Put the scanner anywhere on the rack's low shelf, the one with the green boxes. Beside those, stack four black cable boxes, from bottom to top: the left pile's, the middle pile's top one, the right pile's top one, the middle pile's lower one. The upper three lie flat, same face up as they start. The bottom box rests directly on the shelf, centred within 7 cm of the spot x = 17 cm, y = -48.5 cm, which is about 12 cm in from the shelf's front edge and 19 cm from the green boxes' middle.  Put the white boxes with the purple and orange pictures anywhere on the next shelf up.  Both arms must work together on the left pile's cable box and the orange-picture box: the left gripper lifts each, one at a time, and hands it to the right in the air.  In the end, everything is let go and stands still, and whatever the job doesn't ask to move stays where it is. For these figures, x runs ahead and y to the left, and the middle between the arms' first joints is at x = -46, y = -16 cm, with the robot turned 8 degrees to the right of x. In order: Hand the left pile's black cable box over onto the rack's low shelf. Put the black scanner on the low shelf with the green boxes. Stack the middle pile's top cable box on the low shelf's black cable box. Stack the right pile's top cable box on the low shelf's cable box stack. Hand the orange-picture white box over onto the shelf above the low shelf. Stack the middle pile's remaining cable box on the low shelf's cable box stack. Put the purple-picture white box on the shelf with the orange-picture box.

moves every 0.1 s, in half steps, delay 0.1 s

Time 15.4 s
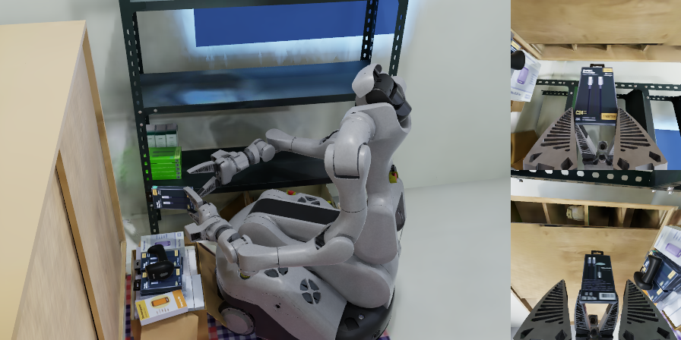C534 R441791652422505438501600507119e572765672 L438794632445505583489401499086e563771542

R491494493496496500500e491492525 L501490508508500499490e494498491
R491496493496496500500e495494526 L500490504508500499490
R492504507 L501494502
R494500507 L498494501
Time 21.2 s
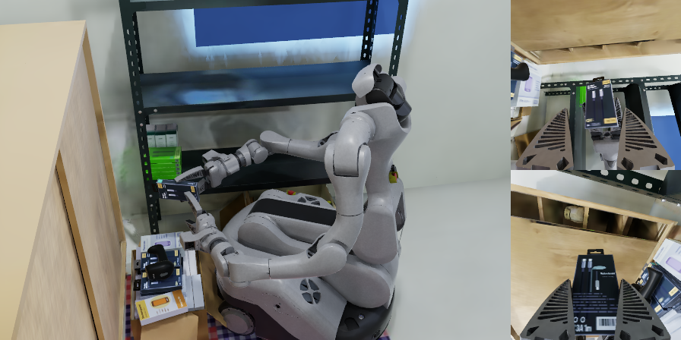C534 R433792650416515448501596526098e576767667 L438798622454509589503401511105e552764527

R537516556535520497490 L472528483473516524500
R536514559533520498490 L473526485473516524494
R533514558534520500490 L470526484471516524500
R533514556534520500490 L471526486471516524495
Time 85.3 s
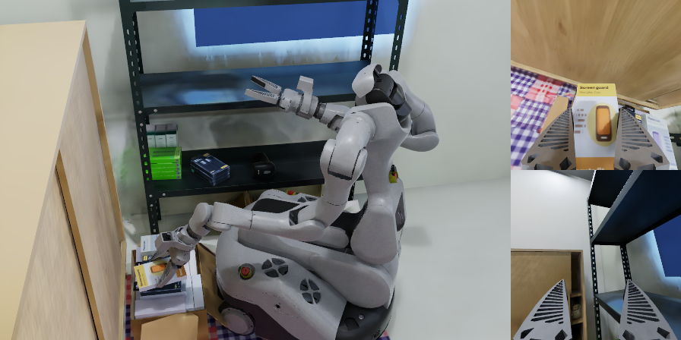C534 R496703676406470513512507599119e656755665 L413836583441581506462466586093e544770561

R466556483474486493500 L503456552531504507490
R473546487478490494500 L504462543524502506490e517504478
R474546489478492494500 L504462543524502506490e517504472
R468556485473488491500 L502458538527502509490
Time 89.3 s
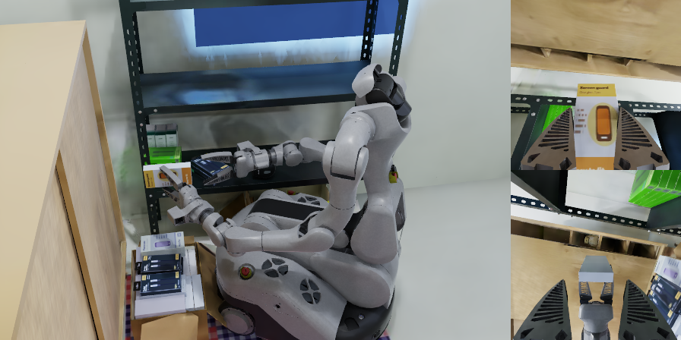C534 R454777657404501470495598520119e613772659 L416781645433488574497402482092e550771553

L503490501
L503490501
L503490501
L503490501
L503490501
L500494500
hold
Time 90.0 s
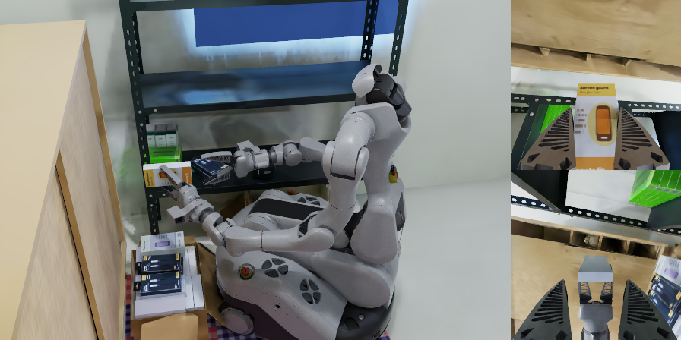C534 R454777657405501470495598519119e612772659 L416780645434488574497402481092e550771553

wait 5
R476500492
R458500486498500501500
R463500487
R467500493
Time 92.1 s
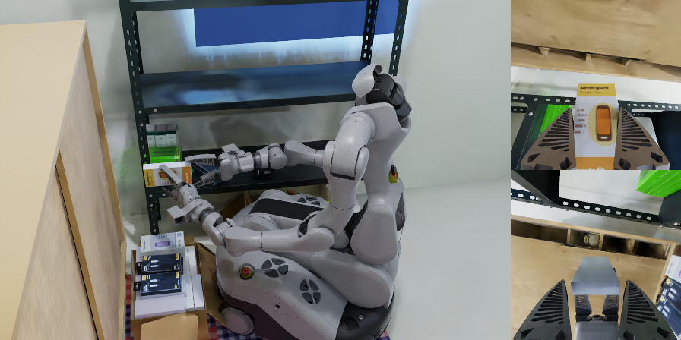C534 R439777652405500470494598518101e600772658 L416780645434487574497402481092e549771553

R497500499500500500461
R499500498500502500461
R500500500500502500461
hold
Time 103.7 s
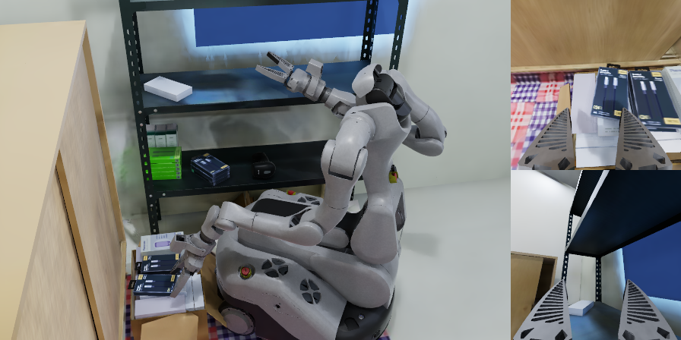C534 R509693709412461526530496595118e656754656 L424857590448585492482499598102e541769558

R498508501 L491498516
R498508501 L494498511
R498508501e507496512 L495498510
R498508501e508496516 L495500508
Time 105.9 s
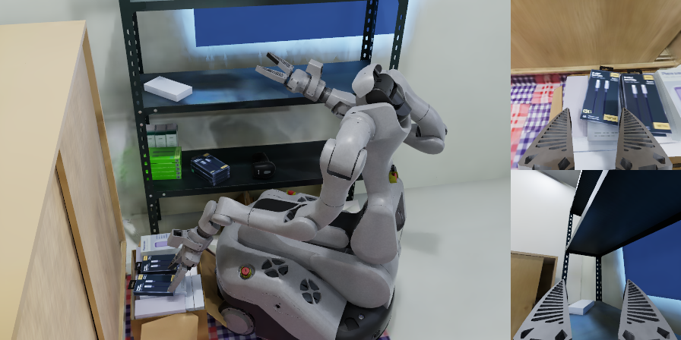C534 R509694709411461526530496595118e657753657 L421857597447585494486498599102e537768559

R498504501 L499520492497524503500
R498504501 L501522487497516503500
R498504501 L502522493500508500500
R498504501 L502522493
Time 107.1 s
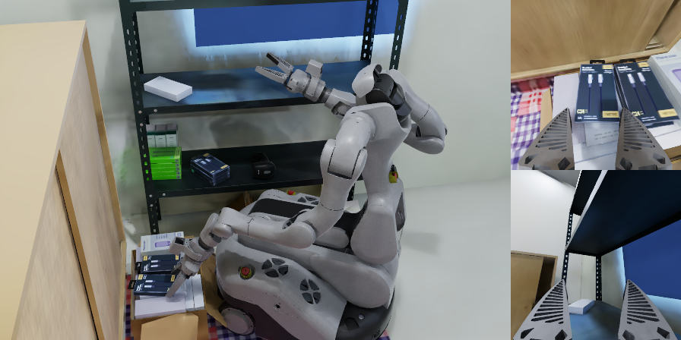C534 R508694710411462526530496595118e657753658 L421865597445584500498499600102e535767554

L499504498
hold
hold
hold
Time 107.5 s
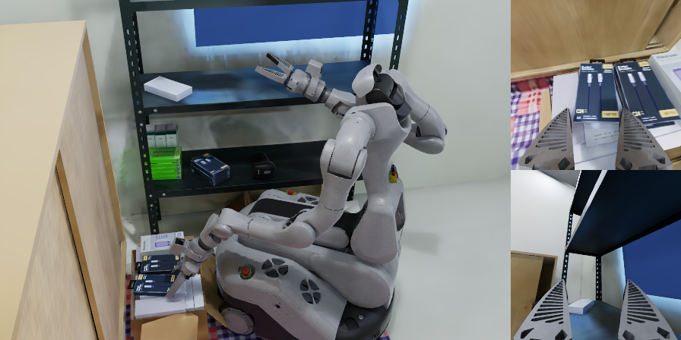C534 R508694709411462526530496595118e657753658 L421866597445584500498499600102e535767554

hold
L501500497500500500460
L501500497500500500460
L499500498500500500474
L500500500500500500474
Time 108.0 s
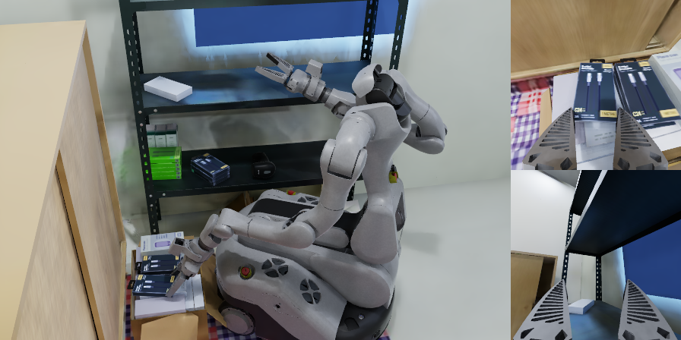C534 R508694709411462526530496595118e657753658 L421866596445584500499499600088e535767553

L500500500500500500475
L500472500
L500446500
L502432506
L506434510
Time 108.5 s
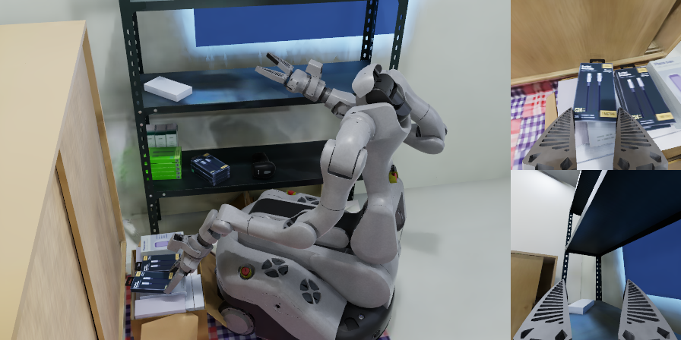C534 R508694709411462526530496595118e657753658 L420857596445583499499500600088e537768553

L514434535503504503490
L523432558502508506490
L531434580502512506490
L533432590505514507490
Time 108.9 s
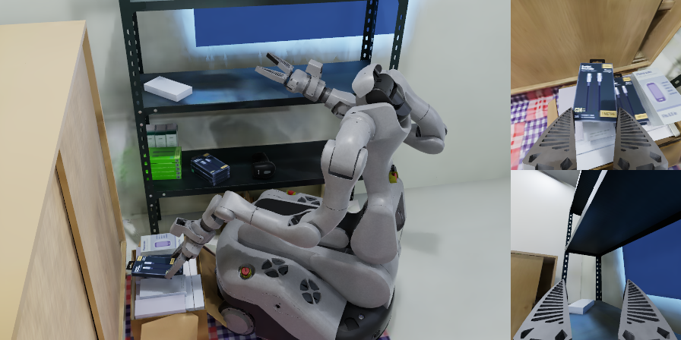C534 R508694710411462526530496595118e657753658 L423843605442581502503500600088e540769556

L535432594506514509490
L536432591505512507490
L535432589503512507490
L530430589504514509490
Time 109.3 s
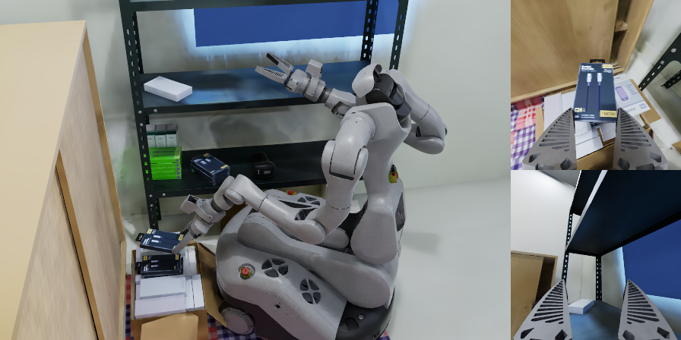C534 R508694710411462526530496595118e657753658 L429830623438578510513498599088e544770561

L532434586503514507490
L533436584503514507490
L532444578502516506490
L527454564501514504490
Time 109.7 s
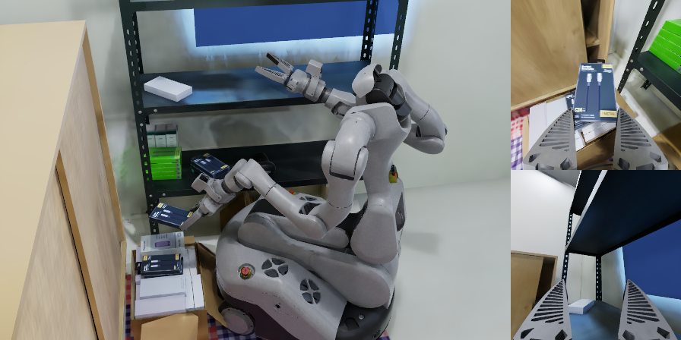C534 R508694710411462526530496595118e657753658 L436818640436574518524497597088e545770566

L525460559501514504490
L528462562503516503490
L530464561503518503490
L533464567503518501490
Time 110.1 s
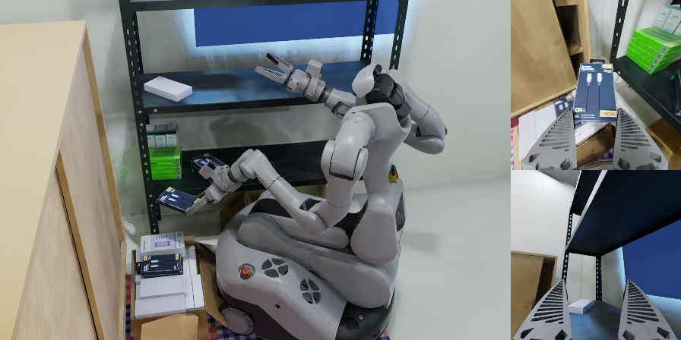C534 R508694710411462526530496595118e657753658 L442811652436573525534497594088e544769569

L534468566503520501490
L537470567503522501490
L538472565503524501490
L522480541502514499490
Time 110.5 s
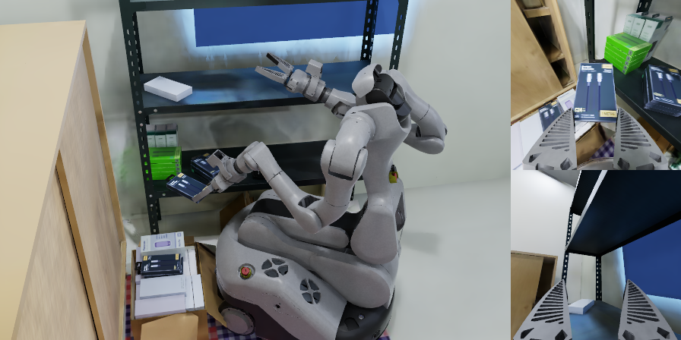C534 R508694710411462526530496595118e657753658 L449806665440572535547497588088e541768571

L524482540500514500490
L534480555502520499490e471490503
L542480563502524499490e463488499
L519488533498514501490
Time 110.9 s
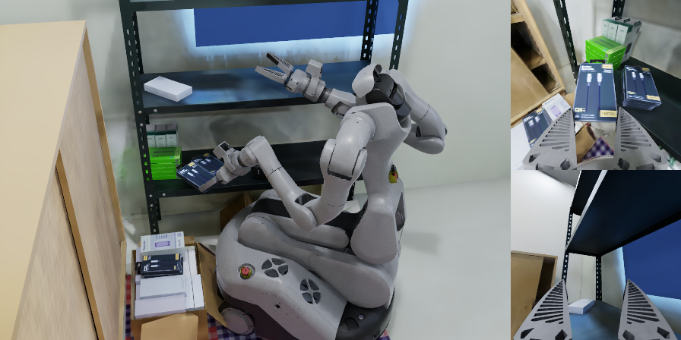C534 R508694710411462526530496595118e657753658 L455802675445572542558496582088e537766572

L517490528500512500490
L518488529500512500490
L518490529500512500490
L513492523500508500490
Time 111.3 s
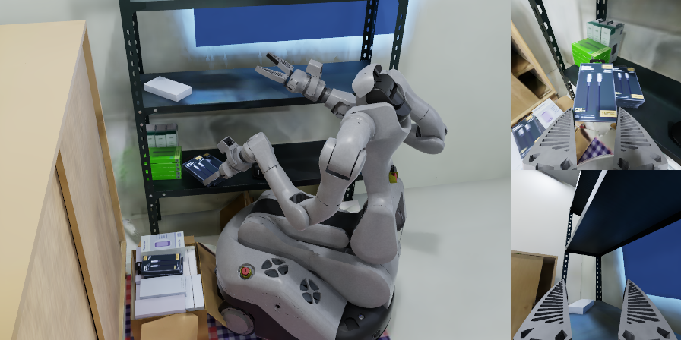C534 R508694710411462526530496595118e657753658 L458800680448572546564497577088e532765572

L514494520500508500490
L515494518500508500490
L510494513
L508496510499504498490
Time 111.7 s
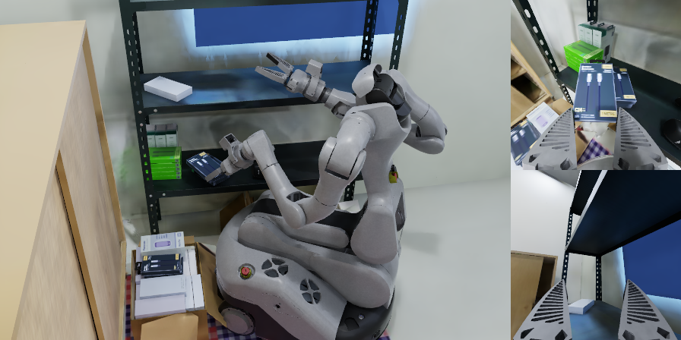C534 R508694710411462526530496595118e657753658 L460799683449572548567497575088e530763572

L511496513
L506496510500504500490
L510496513500506500490
L508496510
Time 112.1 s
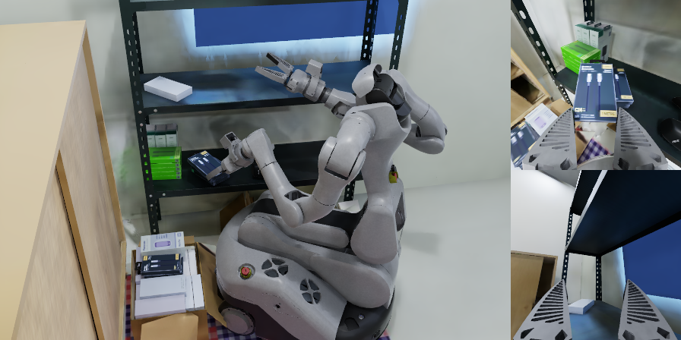C534 R508694710411462526530496595118e657753658 L461799686451572549568497573088e528763573

L507498506
L505500502
L505500502
L505500502
L505500502
L505500502
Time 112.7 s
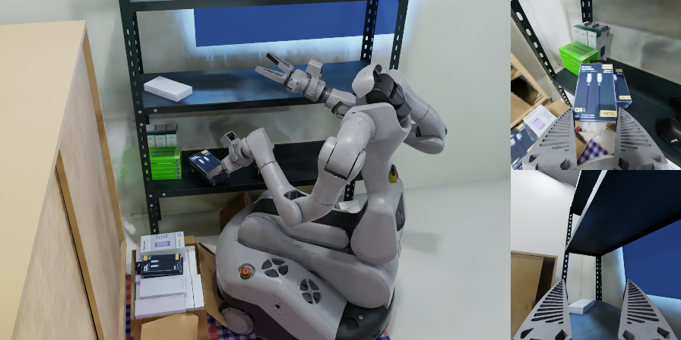C534 R508694710411462526530496595118e657753658 L461799686451572550569497572088e527762573

hold
hold
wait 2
L499502530497498497490
L499506558493498492490
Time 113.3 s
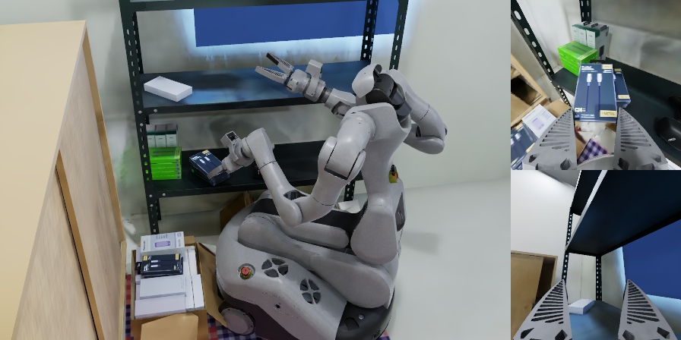C534 R508694710411462526530496595118e657753658 L462800688452573549569497572088e526761576

L499498558493498494490
L495496560493498494490
L494500560493498494490
L494494556494498496490
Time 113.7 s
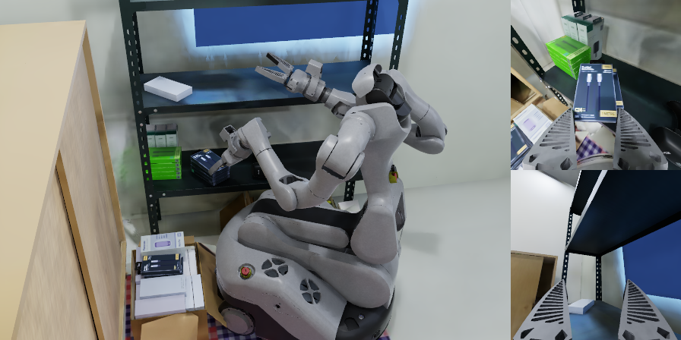C534 R508694710411462526530496595118e657753658 L462801700457578544568497573087e523754588

L492496546494498496490
L494502539e470456533
L493502533497498499490e470462522
L490502519497498499490
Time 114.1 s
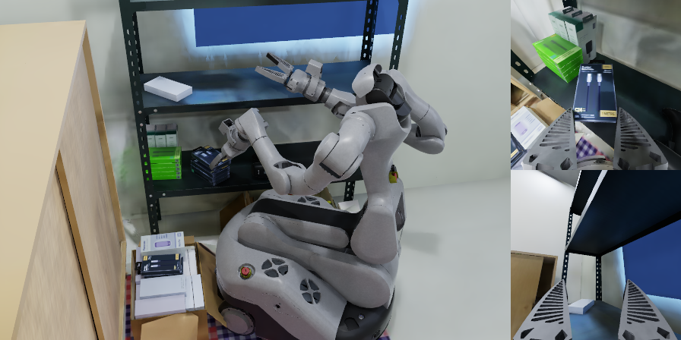C534 R508694710411462526530496595118e657753658 L462802707458581541568497573087e519747595

L491506510
L499508509
L500512504
L496512500
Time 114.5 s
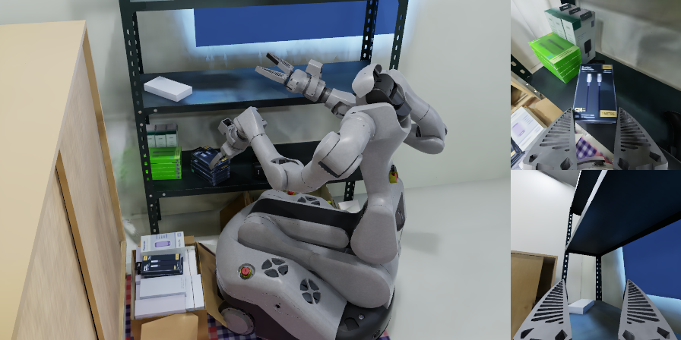C534 R508694710411462526530496595118e657753658 L462804709459581541568497574087e516744596

L495508498e484492493
L495510498e482490492
L488510496
L490508497
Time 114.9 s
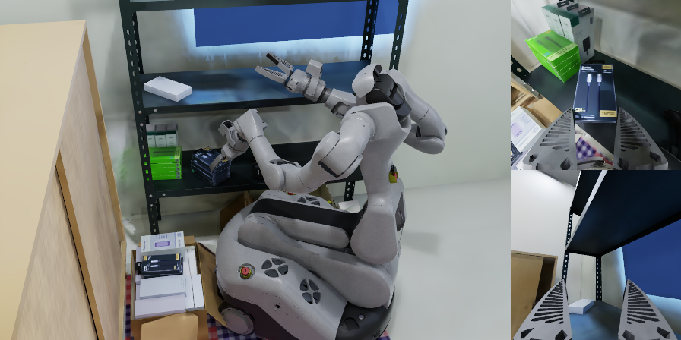C534 R508694710411462526530496595118e657753658 L461806709458581541568498574087e515743595

L498504501
hold
hold
hold
L498500501500498500525
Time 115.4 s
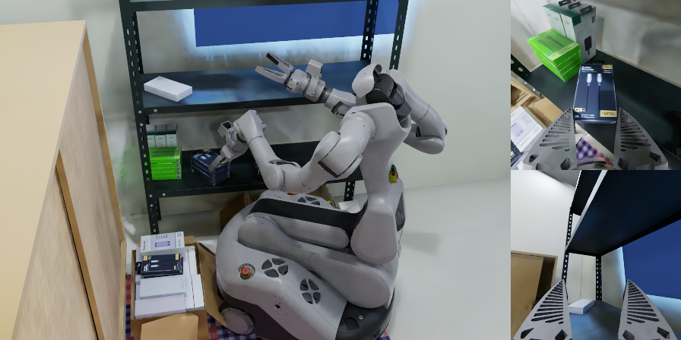C534 R508694710411462526530496595118e657753658 L461806709458581541567497574087e514743595

L500500500500498500525
L500500500500500500522
hold
hold
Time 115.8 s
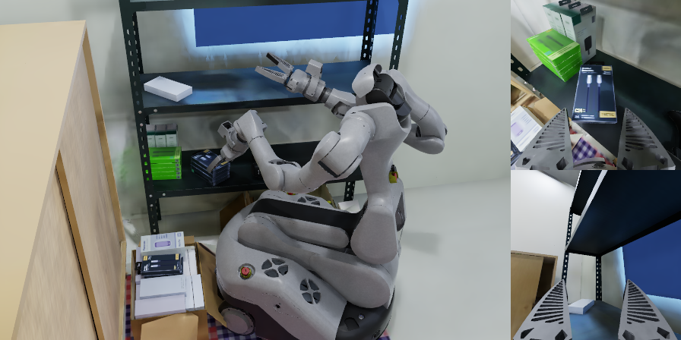C534 R508694710411462526530496595118e657753658 L461806709458581541567497574111e515744595

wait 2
L509484490503500501500
L518470480504500505500
L526470466507500506500
L526476458507502506500
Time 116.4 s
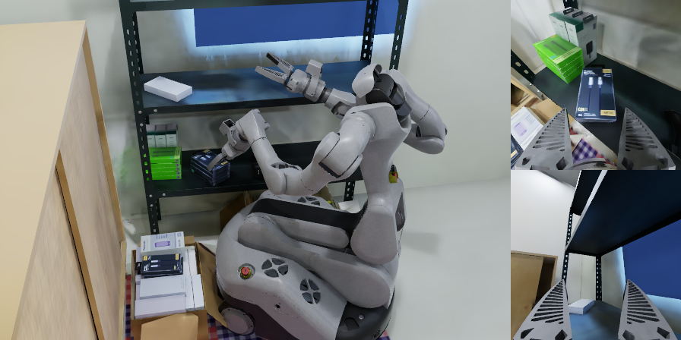C534 R508694710411462526530496595118e657753658 L463800706456578543567497574111e517748591

L516488453507502506500
L507498458506502504500
L501504465504502505500
L502502473
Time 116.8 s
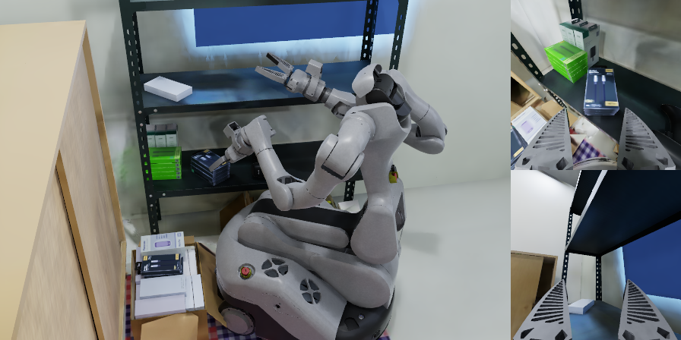C534 R508694710411462526530496595118e657753658 L464798698453575547568497573111e521755583

L502502478501502504500
L502500482
L502502484503502501500
L504500488
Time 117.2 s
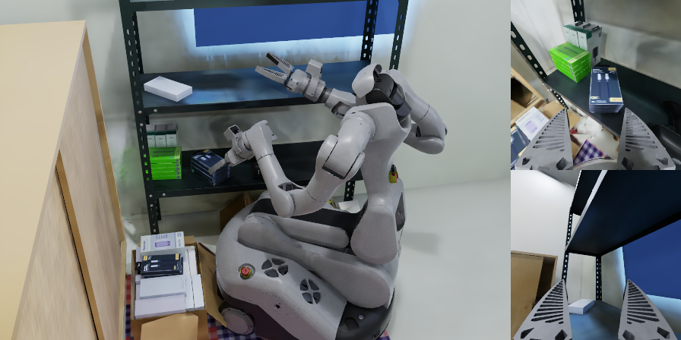C534 R508694710411462526530496595118e657753658 L464798695452573549569498572111e522758578

L501502487503500501500
L502500489
L503500490
L503500497
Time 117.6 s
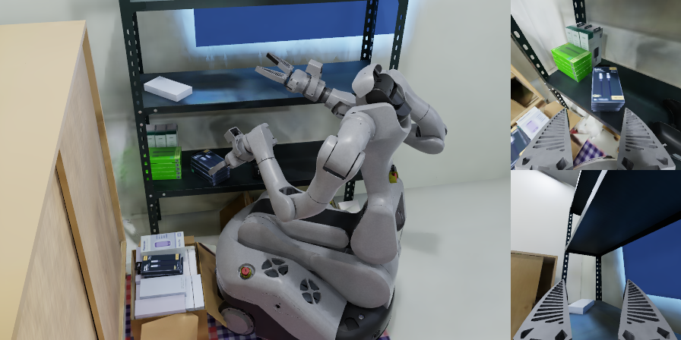C534 R508694710411462526530496595118e657753658 L465798692452572550569497572111e522759575

hold
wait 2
L482514477500494500500
L464526458500486500500
L455530451500484500500
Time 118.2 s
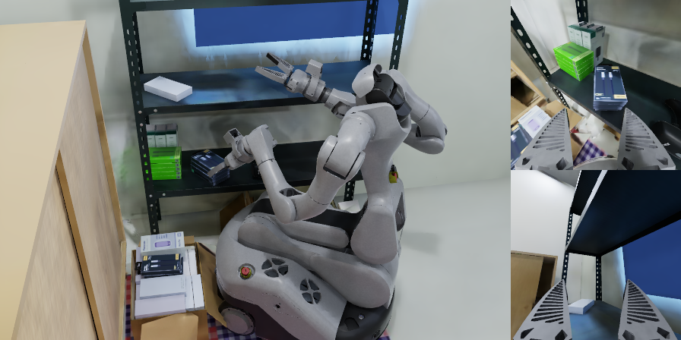C534 R508694710411462526530496595118e657753658 L462800688450572548566497575111e523760573

L455530451500482500500
L452530448501482502500e522516480
L455530451501482502500e525516486
L463534454500482500500
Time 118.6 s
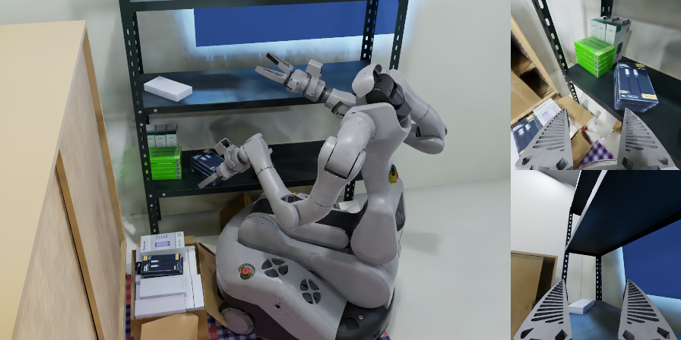C534 R508694710411462526530496595118e657753658 L452806678444572541557497582111e526762568

L461536455499482498500
L461536455499482498500
L462542457500480500500e526512501
L462550457500478500500e533514507
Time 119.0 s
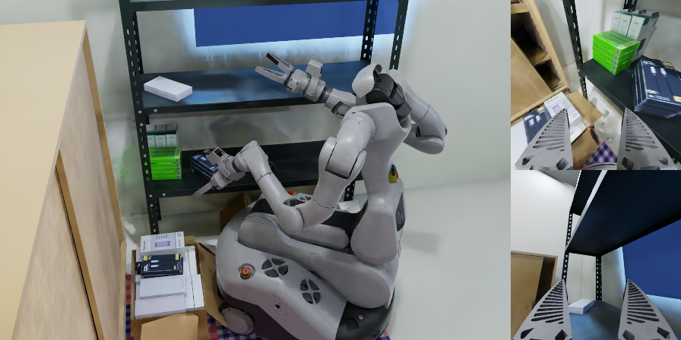C534 R508694710411462526530496595118e657753658 L444812669439572533546497589111e529764567

L478550470499482498500
L481552473499482498500
L476560471500478500500
L478556472500478500500e534508526
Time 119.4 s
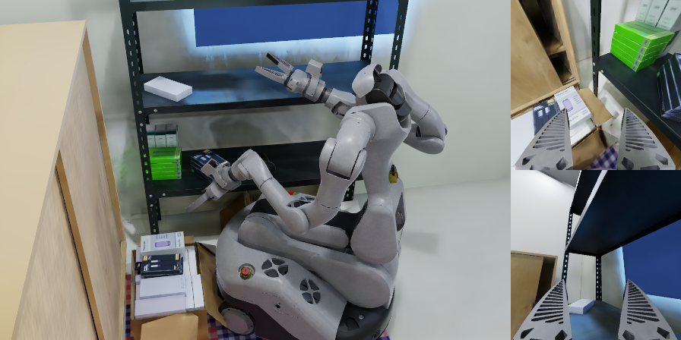C534 R508694710411462526530496595118e657753658 L439823663435572525533497594111e533766569

L485560478499478498506e535508534
L496566489503478497506
L494562490501480497500
L494538491499488498500
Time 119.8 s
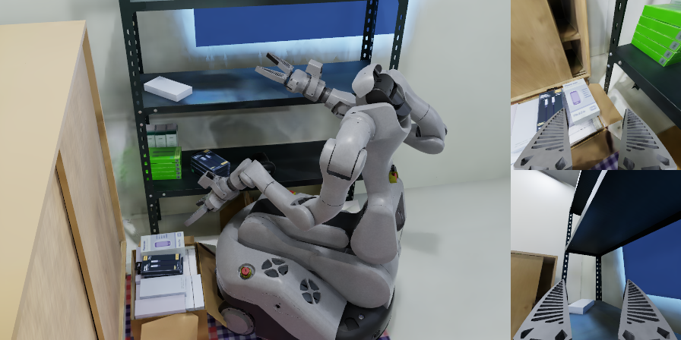C534 R508694710411462526530496595118e657753658 L436835658433573515518497598116e537766573

L491528493500490500500
L487526490501488502500
L490528491498488501500
L492522495498490501500
